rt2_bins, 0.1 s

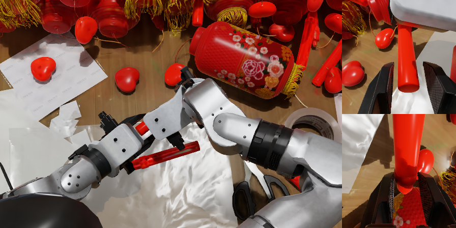R 304 -166 51, 45 7 -89, 79 42 44, 25. L 256 -91 60, 53 -77 -37, -85 -47 -24, 31. Camera 42 -97 751, 31 -5 -95, -18 -98 -1

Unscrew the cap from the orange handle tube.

0 128 128 128 128 128 128 255 127 127 128 128 129 128 255
